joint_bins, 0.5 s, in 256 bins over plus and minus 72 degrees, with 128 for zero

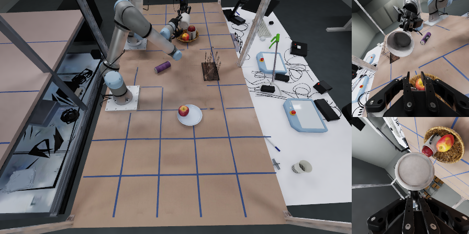R joints 122 -53 104 -227 -54 134, 471 256 310, 38 92 -4, -69 26 -68, 11. L joints -52 -104 -98 -106 51 170, 519 394 222, 1 -80 -60, -88 28 -38, 37. Camera 444 -1136 993, -2 51 -86, 100 -1 -3

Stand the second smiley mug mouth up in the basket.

128 128 128 128 128 128 0 132 119 130 94 124 182 105
